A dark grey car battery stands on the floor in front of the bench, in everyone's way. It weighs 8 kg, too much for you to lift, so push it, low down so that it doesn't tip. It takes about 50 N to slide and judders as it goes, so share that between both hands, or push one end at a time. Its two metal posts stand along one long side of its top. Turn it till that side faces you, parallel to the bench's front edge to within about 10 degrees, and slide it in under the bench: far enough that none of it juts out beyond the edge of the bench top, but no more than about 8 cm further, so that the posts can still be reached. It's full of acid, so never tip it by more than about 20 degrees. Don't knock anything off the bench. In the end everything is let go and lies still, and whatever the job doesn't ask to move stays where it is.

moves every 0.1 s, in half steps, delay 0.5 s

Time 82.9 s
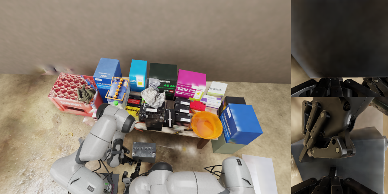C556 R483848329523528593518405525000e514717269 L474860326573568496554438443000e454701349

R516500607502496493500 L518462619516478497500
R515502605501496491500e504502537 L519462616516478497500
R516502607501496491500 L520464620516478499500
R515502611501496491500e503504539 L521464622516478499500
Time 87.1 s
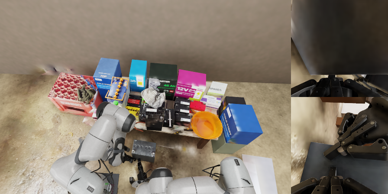C556 R480854333480521596485403518000e515722263 L472858331569572503562443447000e455696349

R535486577509510501500 L511450636521482499500
R535486577509510501500 L511450636521482499500
R536486579509510501500e501504546 L515454635521482499500
R535486577507510502500e501504546 L515456636521480499500
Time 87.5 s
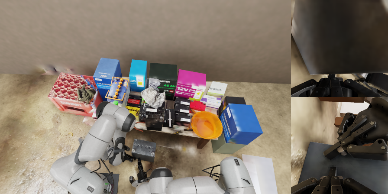C556 R480853334480520596486403517000e515722263 L472858332568573504563444447000e455695349

R536488579507510502500e502504550 L518456638521480499500
R536488579507510502500 L518458638520480497500
R536488574506512500500 L520460637520480497500
R536490574506512500500 L519458635520482497500
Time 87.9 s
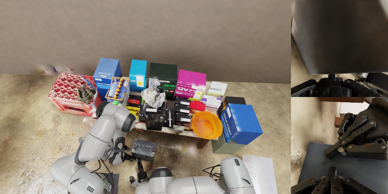C556 R479853334479520596486402517000e515722264 L472857333568573505563444446000e455695349

R537490576506512500500 L520458637520482497500e484450503
R538490572506512500500 L522460636520482497500
R538490567506512500500 L522460636520482497500
R538488561506512500500 L523460634520482497500
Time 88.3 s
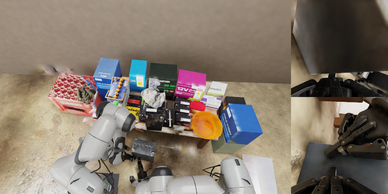C556 R479853335479519596486402516000e515722265 L471857334568573505564445446000e455694348

R539490563506512500500 L522460638520482497500
R540488560506512500500 L522460638520482497500
R540488556506512500500 L522458636520482497500
R540488554506512500500 L522458636520482497500
R541488551506512500500 L522458636520482497500
R542488549506512500500 L522460636520482497500
R542486547506512500500e501498540 L522460636520482497500
R542486547506512500500e501496540 L522460636520482497500
R541486545506512500500 L522460636520482497500
R543486544506512500500 L522460636520482497500
R542486543506512500500 L522460636520482497500
R542486543506512498500 L522460636520482497500
R542486543506510498500 L522460636520482497500
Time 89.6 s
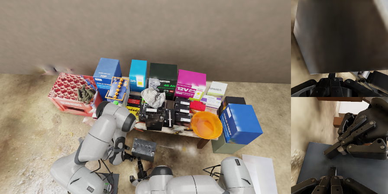C556 R479853335479519596486402516000e515722266 L471857334568573506564445446000e455694348

R542486543506510498500 L522460636520482497500
R500500500500500500500 L500500500500500500500
hold
L500498500
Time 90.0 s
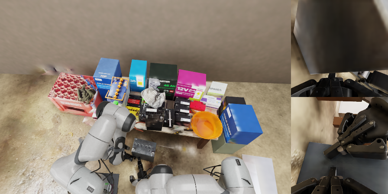C556 R479853335479519596487402516000e515721267 L471857334568573506564445446000e455694348

hold
R508494516502502499500 L501490521502498499500
R513488538506504498500 L506484542506494500500
R518484553508506497500 L510478560508494499500
R524480568510506499500 L512472578512492498500
R529476577512508498500 L517468592514492497500
R533472584515508499500 L522466607516490499500
R535470588515510499500 L525466614518490498500
R537466589515510499500 L527464620518490498500
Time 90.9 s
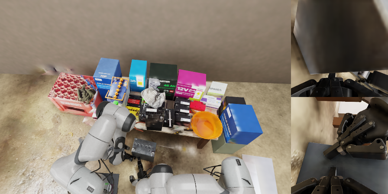C556 R479853335479519596487402516000e515721268 L471857334568573506564445446000e455694348

R540466590515510499500 L526464624520488497500
R540468590515510499500 L527462626520488497500
R538468593515512499500 L527464628520488497500
R537472595513512500500 L529464627520488497500
R538474597513512500500 L529466627520488497500
R539474594513512500500 L532468629520488497500
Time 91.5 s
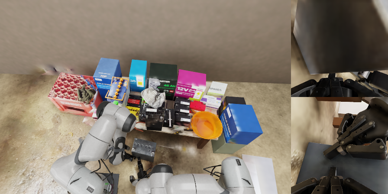C556 R479853335478518596486402516000e515721268 L471857335568573505564445445000e456694348

R540476596511512501500e504504547 L531466631520488497500e492460501
R540476598511512501500e504504549 L533468632520486497500
R540476598511512501500 L531466633520486497500
R540476598511514501500 L533466637520486497500e488458502
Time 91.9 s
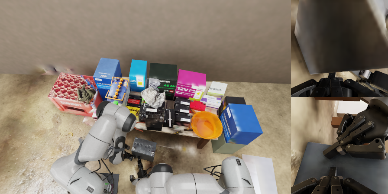C556 R479852336478517596487402515000e515721268 L471857336567574506564446445000e456693348

R542476596511514501500 L534468636521486499500
R541478594511514501500e504502543 L538472635520484497500
R542478596511514501500 L541476636520484497500
R541478594511514501500e505502545 L541476636520484497500e488472502
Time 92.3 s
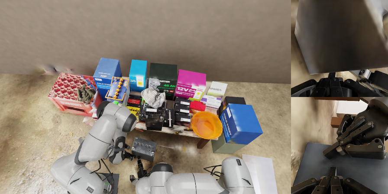C556 R479852337478517596487402514000e515721269 L471856336567574506563446444000e456693348

R541478594511514501500 L545480635520484497500e489474504
R540478592511514501500 L545480637520484495500
R542478585511514501500 L545478635520484495500
R540478592511514501500e504502543 L545480637520484495500e489476504
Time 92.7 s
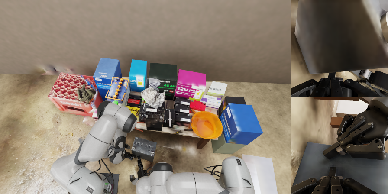C556 R479852337478517596487402514000e515721269 L471856337567574505563447443000e457693347

R541478594511514501500 L549484635520484495500e489478504
R540478592511514501500 L549484635520482495500
R541478589511512501500e504502541 L549484635520482495500e489478504
R541478589511512501500 L549486635520482495500e489480504
R541478587511512501500 L549486635520482495500
R500500500500500500500 L500500500500500500500
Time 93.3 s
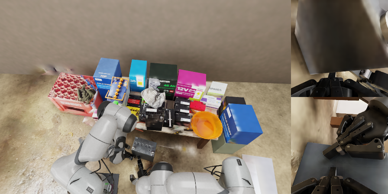C556 R479851337478517596487402514000e515721270 L471856337567574505563447443000e457693347

hold
L499498498
hold
hold
